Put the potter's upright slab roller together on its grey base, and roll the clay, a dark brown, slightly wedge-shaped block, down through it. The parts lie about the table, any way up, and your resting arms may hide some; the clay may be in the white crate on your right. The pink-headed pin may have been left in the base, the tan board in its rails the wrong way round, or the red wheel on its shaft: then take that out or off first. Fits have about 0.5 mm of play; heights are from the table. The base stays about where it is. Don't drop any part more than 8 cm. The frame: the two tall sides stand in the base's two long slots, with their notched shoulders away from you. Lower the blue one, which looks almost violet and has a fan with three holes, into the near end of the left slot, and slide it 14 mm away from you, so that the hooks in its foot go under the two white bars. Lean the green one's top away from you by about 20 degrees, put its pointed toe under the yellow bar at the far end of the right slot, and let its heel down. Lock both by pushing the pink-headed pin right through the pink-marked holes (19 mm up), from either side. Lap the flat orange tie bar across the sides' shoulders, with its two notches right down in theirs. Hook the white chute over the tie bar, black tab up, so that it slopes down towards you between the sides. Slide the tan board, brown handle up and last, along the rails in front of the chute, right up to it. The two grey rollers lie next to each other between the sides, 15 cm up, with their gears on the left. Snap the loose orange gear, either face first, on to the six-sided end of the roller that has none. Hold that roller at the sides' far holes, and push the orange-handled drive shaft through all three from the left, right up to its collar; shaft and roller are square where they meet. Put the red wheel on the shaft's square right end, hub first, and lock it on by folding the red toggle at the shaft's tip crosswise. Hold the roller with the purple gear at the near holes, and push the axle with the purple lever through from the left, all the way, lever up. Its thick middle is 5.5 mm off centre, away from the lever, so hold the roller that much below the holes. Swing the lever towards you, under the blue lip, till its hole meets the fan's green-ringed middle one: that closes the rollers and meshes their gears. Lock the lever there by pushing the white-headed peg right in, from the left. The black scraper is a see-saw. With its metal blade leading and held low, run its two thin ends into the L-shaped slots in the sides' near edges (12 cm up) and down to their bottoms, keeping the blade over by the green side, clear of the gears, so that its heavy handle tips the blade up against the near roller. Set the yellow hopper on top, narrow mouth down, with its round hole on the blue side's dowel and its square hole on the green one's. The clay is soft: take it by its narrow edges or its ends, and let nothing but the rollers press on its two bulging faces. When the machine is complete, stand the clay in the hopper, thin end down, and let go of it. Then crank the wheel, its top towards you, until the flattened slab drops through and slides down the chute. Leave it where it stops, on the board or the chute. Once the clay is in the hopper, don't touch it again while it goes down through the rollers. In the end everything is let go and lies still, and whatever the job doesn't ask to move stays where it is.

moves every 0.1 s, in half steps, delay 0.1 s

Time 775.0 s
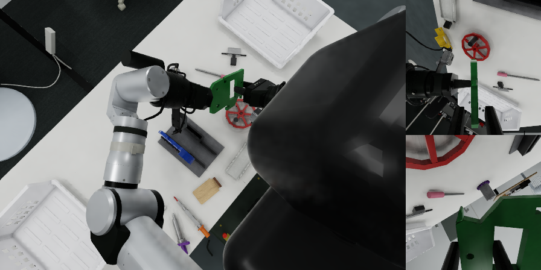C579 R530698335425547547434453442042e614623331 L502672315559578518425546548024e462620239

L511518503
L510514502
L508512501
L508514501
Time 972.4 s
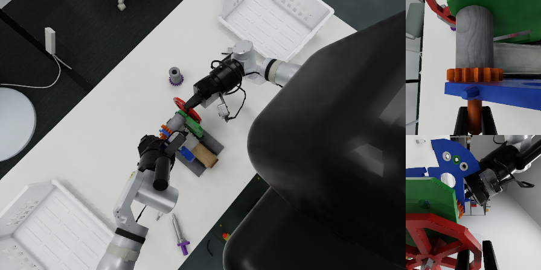C579 R484683310423499436503400498018e575647315 L461698284491578562566551445016e452625187

R523500523
R524502521
R522502518
R518502514
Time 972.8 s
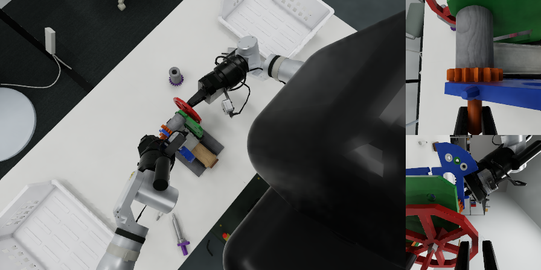C579 R488682313423499436503400498018e577646316 L461698284491578562566551445016e452625187

R518462514
R518422514
R515446511
R511490503
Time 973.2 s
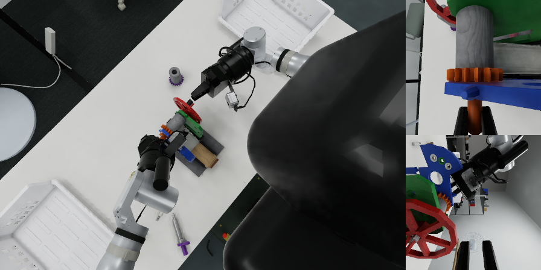C579 R491672316423499436503400498018e584646317 L461698284491578562566551445016e452625187

R503504500
hold
hold
R500502500500500497500e504500502
R499504501498500491500e507496505
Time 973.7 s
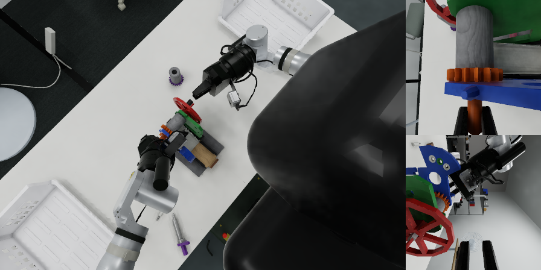C579 R491673316423499436503400498018e586645318 L461698284491578562566551445016e452625187

R497508503494502484500e509494510
R496512504490502477500e510490515
R496516504488502471500e513486521
R494518505486504467500e514482525
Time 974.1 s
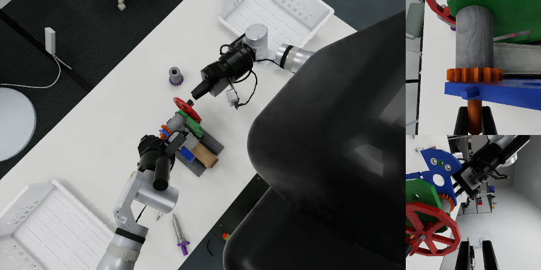C579 R491675317423506437489401504018e588644320 L461698284491578562566551445016e452625187

R494518505484508464500e515478526
R497522505483510459500e518476527
R503526503481510458500e517474528
R507528505481512461500e517472528
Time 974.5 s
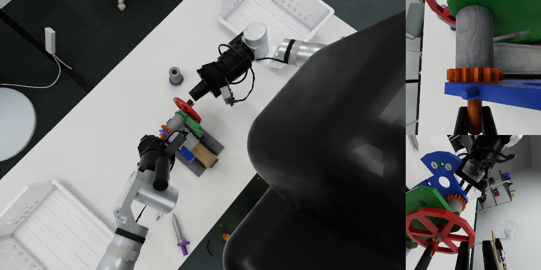C579 R490680318422520440462410520018e591640325 L461698284491578562566551445016e452625187

R510528505480516462500e518472527
R512528505480518462500e520472525
R517526504481516463500e517472522
R520524504482516468500e516474521
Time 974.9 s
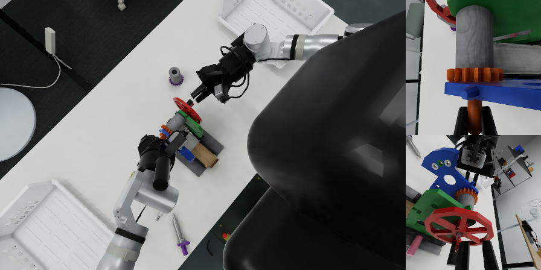C579 R492686319423533446442429539018e595634330 L461698284491578562566551445016e452625187

R517522504485516474500e513476518
R517518504489514478500e510480515
R513512502491510484500e509484510
R507508502495506491500e504490507
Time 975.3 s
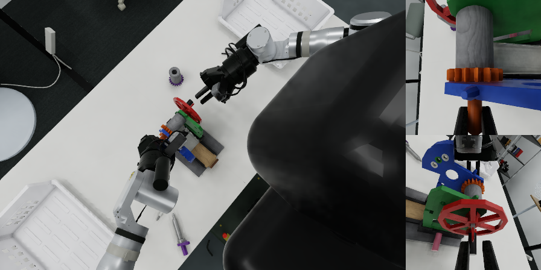C579 R495691319424542450435446553018e597630333 L461698284491578562566551445016e452625187

Re501496504
hold
R499496499
R499496499
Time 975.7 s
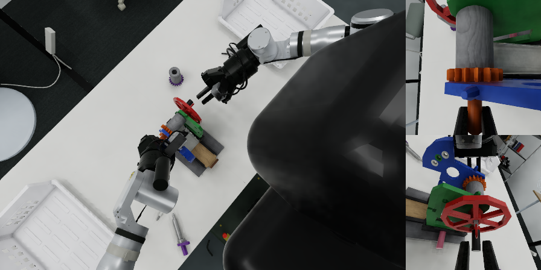C579 R496692319424543451435448555018e598629334 L461698284491578562566551445016e452625187

hold
hold
hold
R496500498500500500482
R495502497500500500482
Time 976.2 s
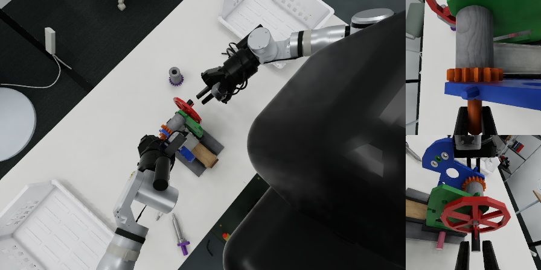C579 R496692319424543451435448555012e598629334 L461698284491578562566551445016e452625187

R493504495500500500495
R493506495
R496504498
R494504500
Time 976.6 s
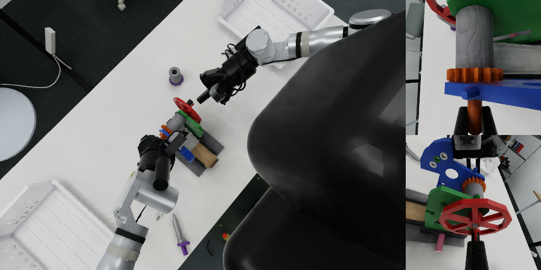C579 R495692318424543451435448555000e597630333 L461698284491578562566551445016e452625187

R493506498
R493504495
R493504495
R495504497
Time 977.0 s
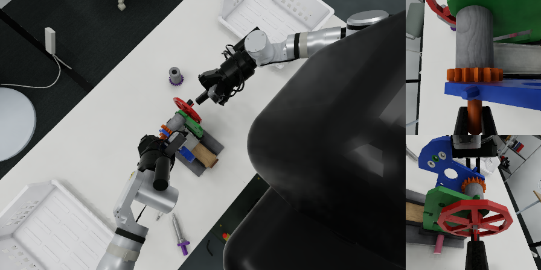C579 R494693318424543451435448555000e596630333 L461698284491578562566551445016e452625187

R495504497
R495506497e490496506
R495506497e487496506
R494506500
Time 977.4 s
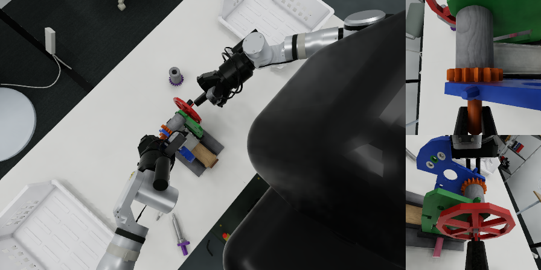C579 R492693317424543451435449556000e594630334 L461698284491578562566551445016e452625187

R496502501
R494504500499500499500
R494506500
R494508500
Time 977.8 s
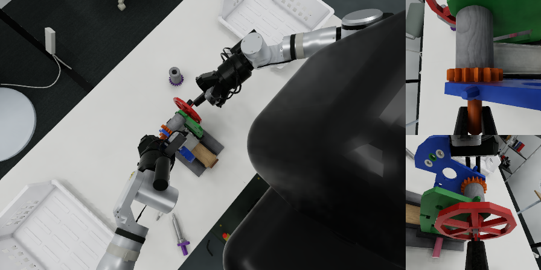C579 R491694317424543451434449556000e593630334 L461698284491578562566551445016e452625187

R494508500
R496506498
R496504498
R496506498
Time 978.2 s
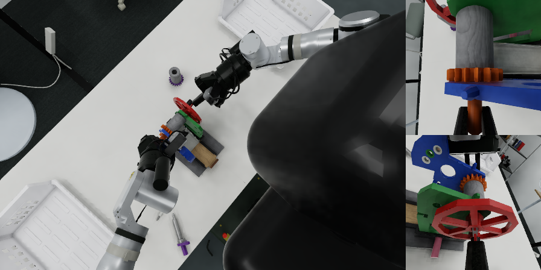C579 R491695317424544451434449556000e592631333 L461698284491578562566551445016e452625187

R494508500
R496508501
R497504500
R497504500
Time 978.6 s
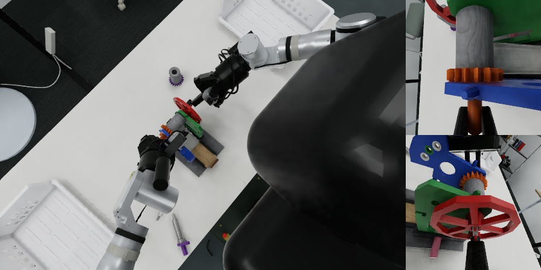C579 R490697317425544451434449556000e590632333 L461698284491578562566551445016e452625187

R496506501
R496508501
R497508503
R497506503
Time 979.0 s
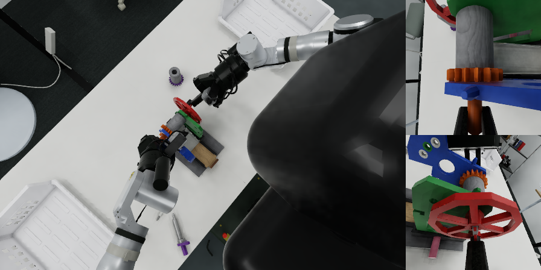C579 R489698318425544451434449556000e589633332 L461698284491578562566551445016e452625187

R496506501
R494506500
R494506500
R494506500
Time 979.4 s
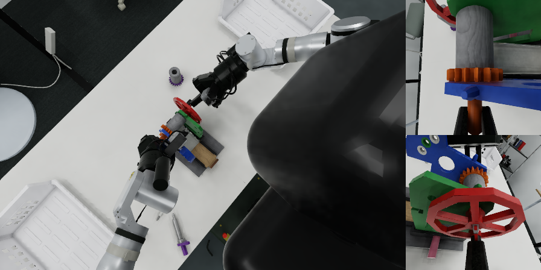C579 R489699318425544451434449556000e588634332 L461698284491578562566551445016e452625187

R496506501
R494506500
R494506500
R493504498
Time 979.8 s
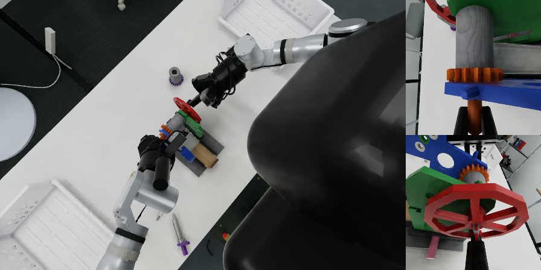C579 R488700318425544451434449556000e587634331 L461698284491578562566551445016e452625187

R492506499
R494504500
R495502497
R493502495
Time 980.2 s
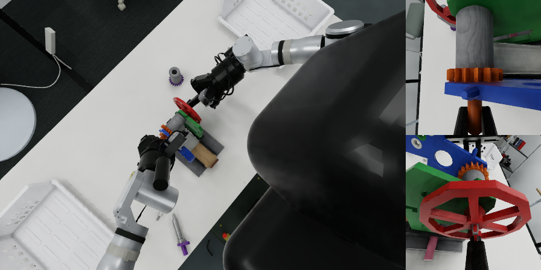C579 R487701318425544451434449556000e585635331 L461698284491578562566551445016e452625187

R492502494
R491502492
R495502494
R498500494
